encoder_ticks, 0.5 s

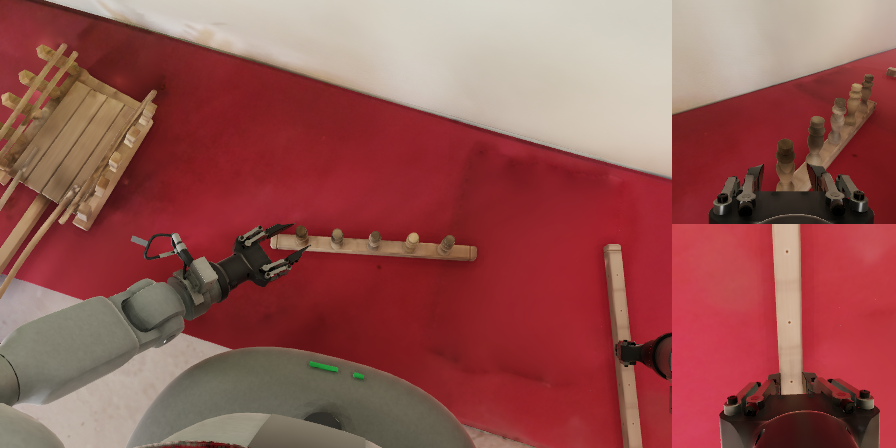R joints -32 32 -41 64 -116 33 7, 384 -461 21, 16 4 -99, -28 96 0, 22. L joints 62 -50 20 -71 -31 -20 3, 402 143 71, 71 -53 -46, -60 -80 -1, 47. Camera 129 -10 1250, 26 8 -96, 29 -96 0
1689,2417,1587,2775,729,2419,2126,22,2756,1477,2273,1235,1700,1824,2082,47

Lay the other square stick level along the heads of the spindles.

1733,2365,1567,2926,652,2440,2214,0,2828,1674,2211,1059,1596,1837,2105,48
